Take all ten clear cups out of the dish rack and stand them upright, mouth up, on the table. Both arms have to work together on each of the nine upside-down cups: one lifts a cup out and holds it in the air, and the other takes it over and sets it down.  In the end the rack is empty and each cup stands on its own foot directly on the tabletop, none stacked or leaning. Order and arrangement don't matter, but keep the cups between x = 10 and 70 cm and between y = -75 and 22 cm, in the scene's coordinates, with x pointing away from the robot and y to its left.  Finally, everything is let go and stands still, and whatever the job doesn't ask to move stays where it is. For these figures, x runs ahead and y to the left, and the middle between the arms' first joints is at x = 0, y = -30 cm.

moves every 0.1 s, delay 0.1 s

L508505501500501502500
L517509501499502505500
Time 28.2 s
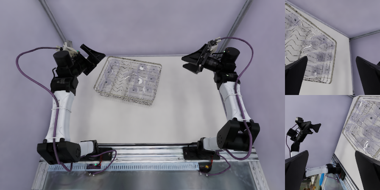C560 R550644383417506556527591531090 L444645389531525592567425498090

L530518502497506519500
L541524503496511533500
L543528504494514546500
L538525504495514553500
L532524503496514556500
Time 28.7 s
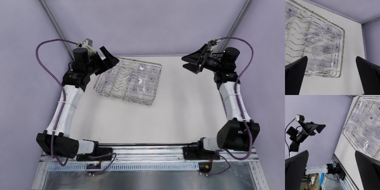C560 R550644383417506556527591531090 L461653390536540584583445491090

L529526501496513557500
L520524500497509545500
L513521500498505533500
L498511499500500520500
L492497502503498511500
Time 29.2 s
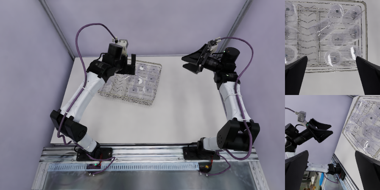C560 R550644383417506556527591531090 L477664390524561575597492475090

L492488503504498506500
L495487503504499503500
L497487502504500502500
L498489502503500502500
L499491501
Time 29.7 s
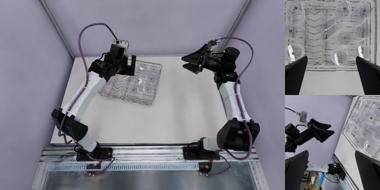C560 R550644383417506556527591531090 L475664391518562576597499477090

L500493501
hold
L501502500
L501502500
L501502500
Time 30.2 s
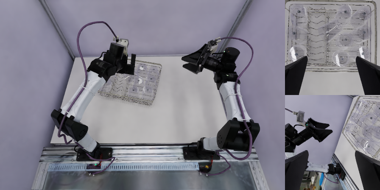C560 R550644383417506556527591531090 L474662391518560578597501477090

hold
hold
hold
L503509498499500499495
L506518496498500500495
L513543490487500501500
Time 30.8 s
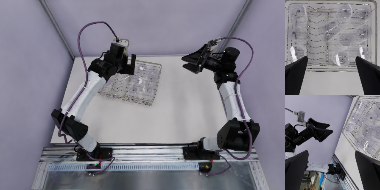C560 R550644383417506556527591531090 L475663391518561577597501477088

L519564486477500503500
L522582483467500504500
L522598479458500506500
L517586479465500503500
L511566480476499500500
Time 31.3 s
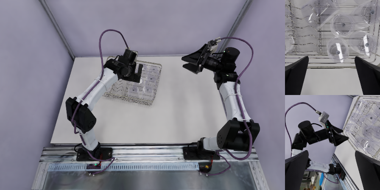C560 R550644383417506556527591531090 L482688389513582555597502475086

L505540482487498498500
L503527487494498497500
L504516493497498496500
L505509496499499496500
L504503496499499496500
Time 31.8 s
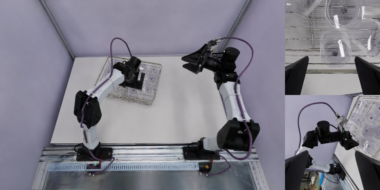C560 R550644383417506556527591531090 L483703385510590542597501475086

L504503496499499496500
L503503494498499497500
L502503494498499497500
L501503494498499497500
L501500496
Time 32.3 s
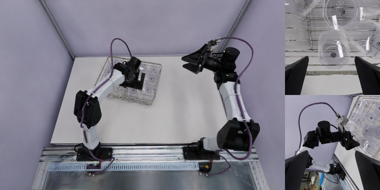C560 R550644383417506556527591531090 L483704385511590541597499476086

L501497498
L500494501
L500494501
L499494501
L498497501
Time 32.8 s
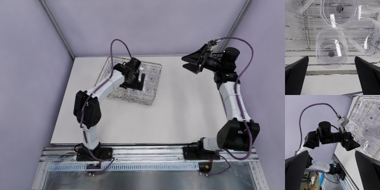C560 R550644383417506556527591531090 L484705384513590541597497476086

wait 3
L500509499498500502500
L500517499497500503500
L500524499495500504500
L500532499493500505500
L500535499493500505500
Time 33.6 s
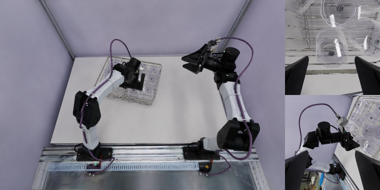C560 R550644383417506556527591531090 L484705384513590541597497476086

L500537499492500505500
L500532499493500505500
L500525499495500504500
L501521499496500503467
L501518500496500503467
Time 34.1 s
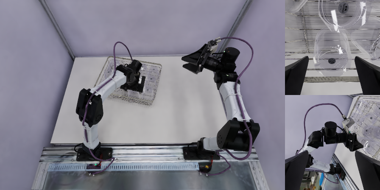C560 R550644383417506556527591531090 L484711384510593537597499476082

L500517499496500503476
L500517499496500503488
L499506499496500503488
L498495499496500503488
L495475499496500503490
L492456498497500502490
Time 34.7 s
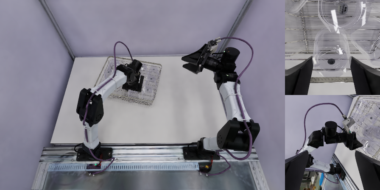C560 R550644383417506556527591531090 L484710384510593536597499476065

L493435499498498494490
L496424498499496486490
L504433501499491473490
L514443503498488463490
R501504500 L528456505499486455490
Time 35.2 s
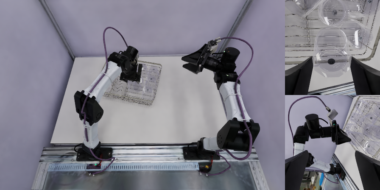C560 R550644383417506556527591531090 L485689387521590539597485481065

R502509500499501501500 L542458510502486449490
R503518500496504504500 L552461515506486446490
R504524500494507508500 L558460523508485444490
R505527501491512514500 L559459529511485445490
R506523501490517518500 L557455532512485445490
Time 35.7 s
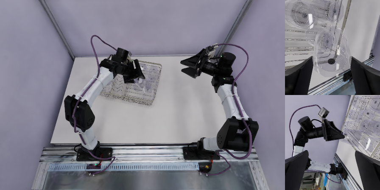C560 R550654383419508558524595521090 L495685388554572544579439502065

R506519504490521520500 L556451531514485446490
R505516508491522522500 L554446529515486447490
R502509514495519518500 L558440527517487447490
R497505518499514514500 L559437527517486447490
R494494521503509508500 L554446528515488456490
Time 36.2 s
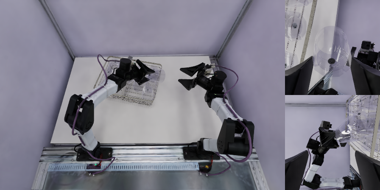C560 R551670384432506573505600496090 L513683395571535560537408510065

R493493521505506505500 L546460526511489465490
R494492517504504503500 L531468521509492477490
R494489514505503501500 L520466518509493483490
R497486510506502501500 L511461515510495487490
R498484508506502500500 L506458512511496489490
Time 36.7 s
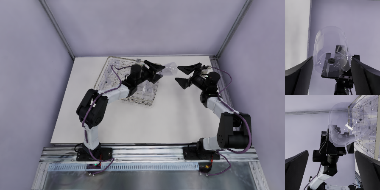C560 R548673389435505576500600494090 L528682400573514567510401510065

R500482506506502500500 L504465509510497492490
R500482505506501500500 L504472507508498493490
R499482505506501500500 L504474506508498494490
R499481504506500500500 L504474506508499494490
R499483503506500500500 L504476505507499495490
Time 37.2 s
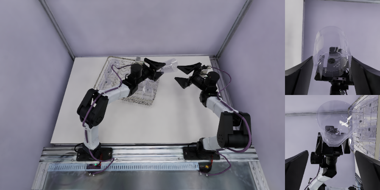C560 R548672390436504577500600495090 L529677402572508569505400506065

R499489502504500500500 L503483504505499496490
R500495500 L501493502502499498490
hold
L500505500
L500505500
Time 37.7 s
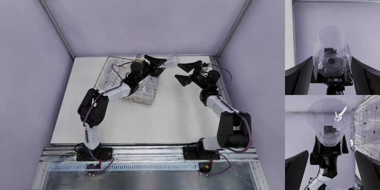C560 R548669391436501577500600499090 L530671403571500570500400500065

L500504500
L500504499
L500504499
L499504499
L499503499
L500504499
L500503499
R494499512500503501500 L500504499
R488498525500506501500 L499503499
R482498536500506501500 L499503500
R480504543499505501500 L499503500
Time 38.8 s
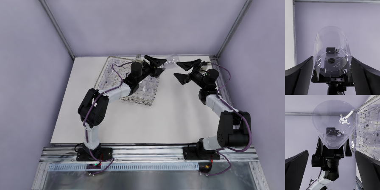C560 R545667394437499578500600501090 L530671403571501571500400501065

R484508539498504501500 L499502500
R487509533498503500500
R491506523499503500500 L501501497
R494503516 L502501496
R497503510499502500471 L502501496
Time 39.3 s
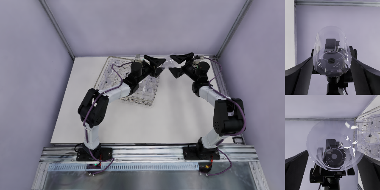C560 R539668406439500579499600499090 L529672404569501572501400501065

R498503508500502500471 L502502496
R499501506501502500478 L502503496
R499499506501501500485 L502504496
R499499506501501500485 L502504496
R499499506501501500485 L502504496
R499499505 L502504496499503501524
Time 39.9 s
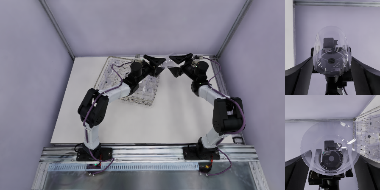C560 R538669407439502579499600497077 L529671404569500573500400500065

R500499504 L503504495500503501524
R509499506 L496503492500503501521
R516500505 L483501496
R532507515502500495490 L465501495505500508500
R546513523502500491490 L455494490511504515500
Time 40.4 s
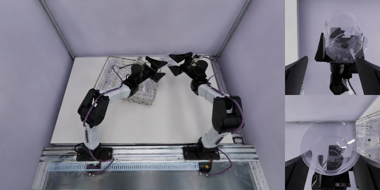C560 R540669410441501581499600498077 L530677399575506566503400505088

R557522533504502477490 L453490492519510525500
R559532535505503464490 L459493494524516532500
R554539534504503453490 L470505491526521539500
R551545531503503448490 L478515490526524543500
R552550530502504445490 L480518490526524545500
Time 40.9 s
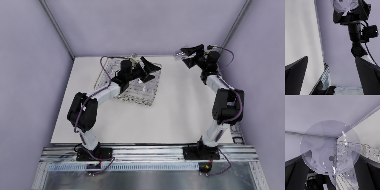C560 R561672426452509587529595506077 L518678393583519552531406485088

R555554530501507444490 L478520490526524546500
R559556531501508443490 L475524492526524547500
R562554531502509442490 L475532492525524549500
R563554531503509442490 L475542493523524551500
R564553531504509442490 L476550493522524553500
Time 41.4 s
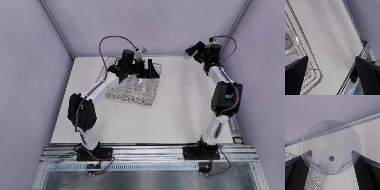C560 R578687441474527593581558506077 L515679388582545535557440445088

R561561530504509447490 L473553495522523554500
R559565530505507452490 L470551498524523553500
R545560522505505466490 L469550504521517544500
R533552514505502477490 L471548508518512535500
R521530507505500487490 L475539514513505524500
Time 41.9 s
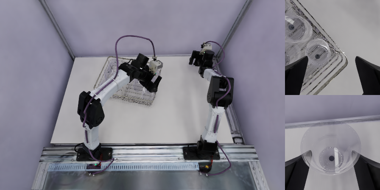C560 R595715452499534594600509498077 L513694381561575526554485417088

R514515503506499492490 L478535516509501517500
R509510500505499495490 L484522518507498511500
R507514497503499497490 L489514519507497507500
R506517494 L491509518506497506500
R505519492 L491508517505496505500
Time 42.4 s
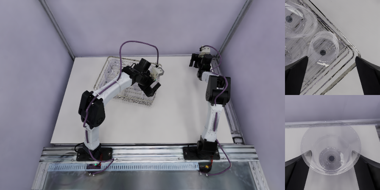C560 R598720456502527596600501497077 L510702380552581526550496413088

R504517491497498499490 L491508517505496505500
R504513491498498499490 L491508516505496505500
R504513491498498499490 L492507515504496505500
R504513491497498499490 L494505511503497504500
R504512492497498499490 L496502507502498502500
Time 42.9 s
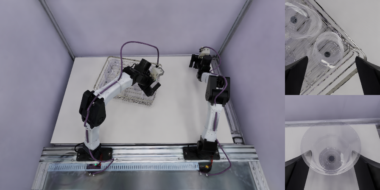C560 R599722455503527596600501497077 L509704383549582530551501414088

R502506495 L498498505
R500506496 L499495503
R498505497 L499495502
R498505497 L499496501
R498505497 L500496500
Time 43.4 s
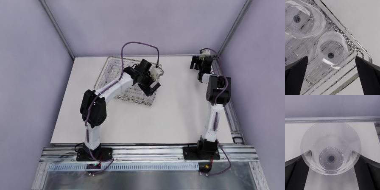C560 R600723454502527596600499498077 L508705384547583531552503415088

R498505497 L500496500
R498505497 L501496499
R498505497 L501496499
R498505497 L501496499
R498505497 L501496499
R498505498 L501496499
R499505498 L501497499
R499505497 L501497499
R499504498498500501514 L500505500499500500500
R498503498498500501513 L500513500497500501500
R499502498498500501512 L499522500496500503500
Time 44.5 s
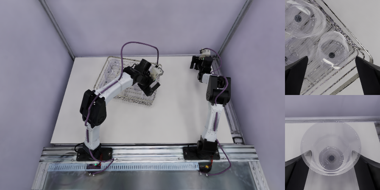C560 R600725453501529596600500499082 L508705384547582531552503415088

R501489504503501500500 L499529501495500504500
R501474507508501499500 L500534500494500504500
R502466506509501499500 L499538500493500505500
R502455501510501499500 L499534499494500504500
R502442498511501498500 L499529498495501504500
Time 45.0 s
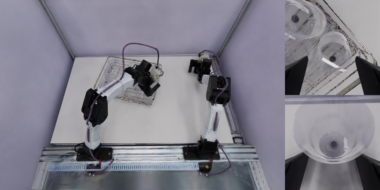C560 R599732449500540592600501499089 L508709385546584530552502415088

R502423494513501498500 L499524498496501503464
R503412491515501498500 L498523497496501503464
R497409482514501502500 L498523496495501503474
R491413474512500506500 L498523496496500504485
R482424468509499516500 L497510497495500503485
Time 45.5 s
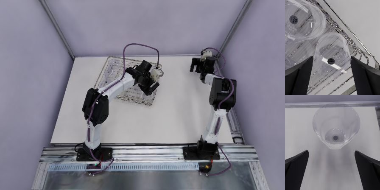C560 R597717440499539592600502500089 L508710385546584529552501415068

R475432467507498525500 L497497497495500503485
R471444468505497533500 L496473498496500503490
R470452469503496537500 L495451499496500503490
R469456470502496540500 L495429500497499500490
R467456471501495541500 L493420498496498498490
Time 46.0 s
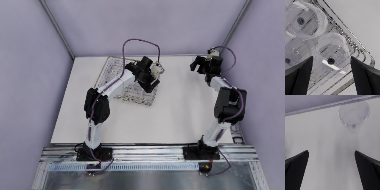C560 R588701424485539591595533502089 L508701387545584529552501415068

R466454471502495542500 L491436493489490486490
R465451471503494542500 L490455490482482476490
R465450471503494541500 L493475488475476467490
R466448472504494541500 L501470492475473459490
R467445473505494541500 L517456502482471452490
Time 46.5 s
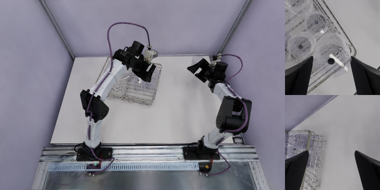C560 R576694408463536586567574498089 L504683389556578528565480427068

R468443473506495541500 L528445510487470447490
R468441471506495540500 L536447518490469445490
R467440470507495540500 L538454524490469445490
R463437469508495535500 L539462528490468445490
R460436469509495531500 L537464530490468444490
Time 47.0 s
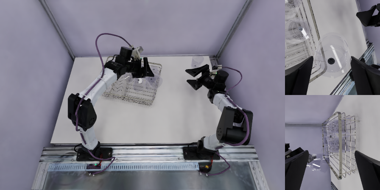C560 R566686394448521583524597490089 L509679391575551541565433464068

R458439478511496522500 L537462529491466443490
R460443487512498514500 L537455528493465443490
R472455503512501508500 L541449525496467447490
R482466514510504504500 L542451525498470451490
R492473520510505503500 L533463523499477463490
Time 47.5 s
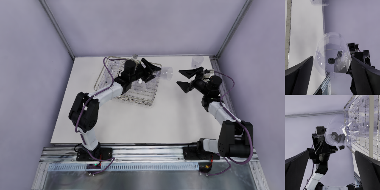C560 R550675384438509578502600490089 L522679397574520565528404497068

R495474522511505501500 L522476520499482474490
R498472521512504501500 L509480516500488483490
R499468518513504501500 L503475512503491487490
R501465515514504501500 L501473509505494490490
R501465513514503500500 L502474507505495491490
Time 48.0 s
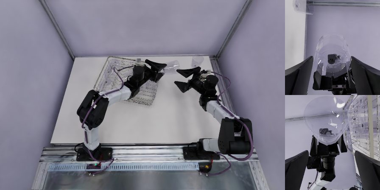C560 R548677387440511579500599487089 L530678400566509574508400505068

R500466513515503500500 L502476506505496493490
R500466512515502500500 L503478505505497493490
R500469511514502500500 L502480505504497494490
R500478507510502500500 L503485503503498496490
R501486504507501500500 L503493501
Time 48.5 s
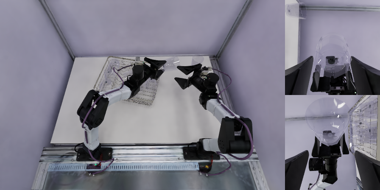C560 R548671389441505581500600494089 L529673402563503577502400502068

R500492501504500500500 L503500499
R500496500 L502504498
L501505499
L500504499
L500504499
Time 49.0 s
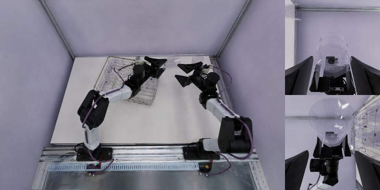C560 R548668390442500581500600500089 L530671403563501578501400500068

L500504499
L500504499
L500504499
L500504499
L500504499
L500504499
L500503499
L500502499
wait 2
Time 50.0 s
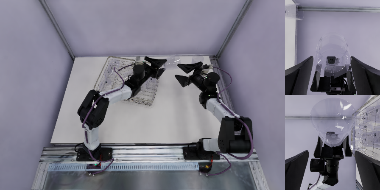C560 R548668390442500581500600500089 L530672403563502578501400501068

hold
hold
hold
hold
hold
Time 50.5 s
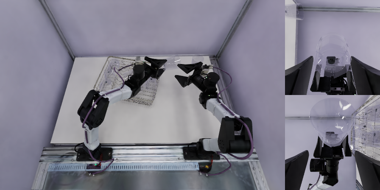C560 R548669390442501581500600499089 L530672403563502578501400501068

R496500514501503499500
R492501527501506498500
R487501539501507498500
R486500543502506498500
R488498537503505498500
R490496531504505498500
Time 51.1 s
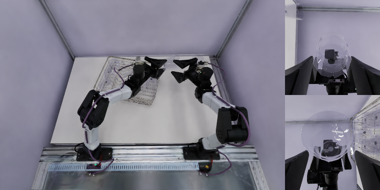C560 R543670400444504583501600496089 L530672403563502578501400501068

R493494520505504498500
R495493514505503498500
R498493508505502498472
R500494506505502498472
R500495503504502498479
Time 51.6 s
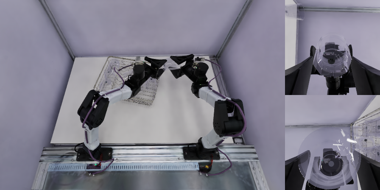C560 R541670407445504584501600496081 L530672403563503578502400502068

R500496503504502498481
R500496503504502498481
R500496503504502498481
R500496503504502498490 L499499500501500499518
R500496502504502498490 L499499500501501499518
R506496508504501498490 L494499493501501499516
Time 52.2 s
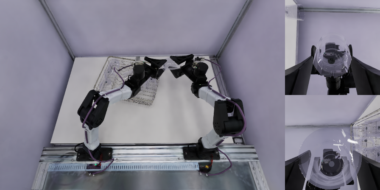C560 R540671407446504584502600497080 L530672403562502578501400501076

R511494513503500500490 L489501486
R522499527503500494490 L479508481505506508500
R531506538504501487490 L471506479512511515500
R537514543505502473490 L473505487522518524500
R535524542505503462490 L475510499528523531500
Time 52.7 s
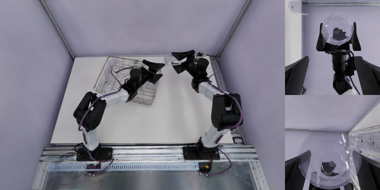C560 R546671418450503587511599502080 L525676397567504574508400498085

R530530537504502454490 L484517505532526537500
R528534535503503449490 L491523506532529541500
R532539534502505447490 L497527507532531543500
R536543534502507446490 L497538508530531545500
R536546533502508446490 L493549508528530546500
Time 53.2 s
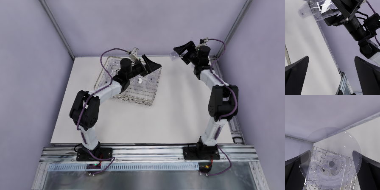C560 R555678435461518591561578511080 L519674401582506556537419455085

R535547532503508445490 L490554507526530547500
R533549531504508445490 L488555505526530547500
R530549530505507446490 L486554504526529547500
R526554526504505455490 L484557501525529547500
R525556525505504465490 L483560500524529547500
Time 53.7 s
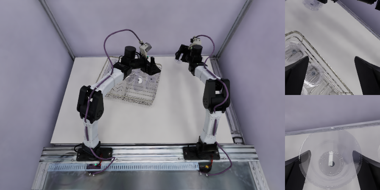C560 R565699448486532594597525506080 L519682406587531538547467418085

R520546517506503479490 L484565497518524540500
R514534511507502489490 L485568495513520533500
R507516505507501496490 L487562491505513523500
R503507502506500499490 L489551494501508515500
R502503500504500501490 L490539495498504510500
